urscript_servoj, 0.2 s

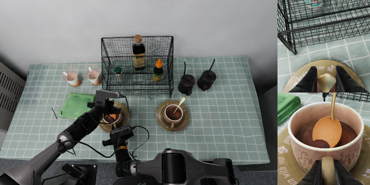R joints 86 130 -72 88 -60 -40, 213 147 53, 86 28 -42, 31 -95 1, 11. L joints -30 74 -37 29 17 -41, 302 157 156, 65 -17 -74, -26 -97 0, 16. Camera 0 -2 873, 43 3 -90, -2 -100 -5
servoj([1.5094, 2.2772, -1.2540, 1.5370, -1.0421, -0.6980]) # right
rq_move(227) # right
servoj([-0.5226, 1.2988, -0.6461, 0.5033, 0.3024, -0.7180]) # left
rq_move(213) # left

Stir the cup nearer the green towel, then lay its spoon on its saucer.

rq_move(255) # right
servoj([-0.6102, 1.2866, -0.6371, 0.8594, 0.4051, -1.1916]) # left
rq_move(255) # left
